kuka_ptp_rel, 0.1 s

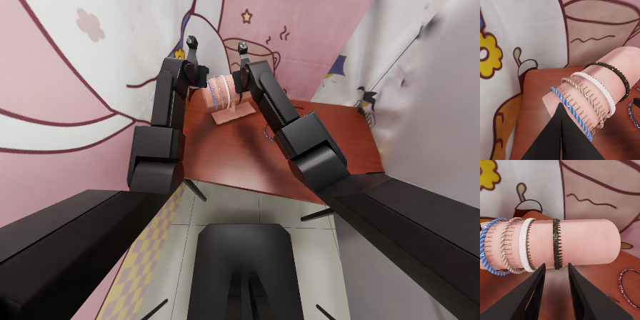R joints -48 -5 30 -65 -15 -10 58, 766 20 199, 73 26 -63, 34 -94 1, 36. L joints 43 -6 -5 71 12 -10 -59, 782 176 213, 79 -19 -58, -25 -97 -1, 0. Torso joints 79. Base. Camera 220 26 523, 50 0 -87, 0 -100 0

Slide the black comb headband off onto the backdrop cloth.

R: PTP_REL {A1 -0.40, A2 0.05, A3 1.33, A4 0.56, A5 -2.30, A6 -0.96, A7 -0.83}
R: GRIP(35.1)
